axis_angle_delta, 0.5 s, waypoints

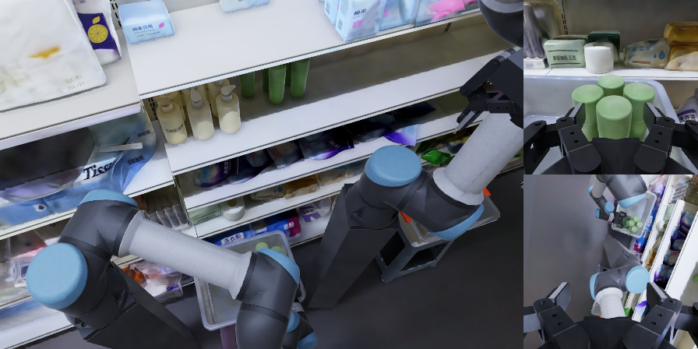R -196 -268 602, 10 -2 -99, 96 27 9, 85. L 27 -116 -470, 95 3 -31, 3 -100 0, 66. Camera -327 66 939, 49 -17 -85, -34 -94 0

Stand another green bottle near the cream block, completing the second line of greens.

right position: 0.0 0.0 0.0; rotation: 0.77 0.62 -0.16 0.1
left position: 2.2 0.0 -3.1; rotation: 0.09 0.06 0.99 1.6; gripper: 6.6
